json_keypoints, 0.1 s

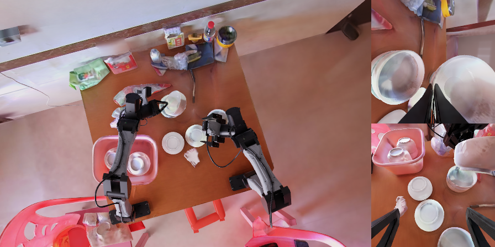R 290 -144 207, 26 76 -59, 94 -34 -3, 96. L 457 -6 158, 16 -83 -53, -4 -54 84, 5. Camera 255 -58 1461, 7 -1 -100, -27 -96 -1
{"right": {"points": [259.1, -235.7, 277.8, 235.3, -124.3, 208.5, 344.4, -163.4, 205.3]}, "left": {"points": [437.9, 94.0, 221.4, 456.7, -12.6, 168.1, 457.7, 0.7, 147.5]}}

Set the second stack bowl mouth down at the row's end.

{"right": {"points": [242.8, -251.8, 290.7, 233.5, -129.6, 241.0, 335.9, -173.0, 239.5]}, "left": {"points": [406.2, 96.6, 234.6, 416.5, -18.9, 201.9, 414.2, -12.1, 183.2]}}
